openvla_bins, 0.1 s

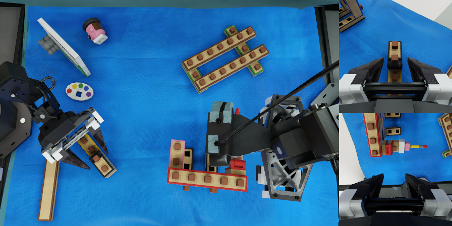R 170 70 510, 2 24 97, 11 -97 24, 47. L -183 108 715, 57 75 35, -75 64 -16, 53. Camera 770, 1 -23 -97

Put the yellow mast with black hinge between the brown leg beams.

128 128 128 128 128 128 192 129 129 128 128 128 128 208
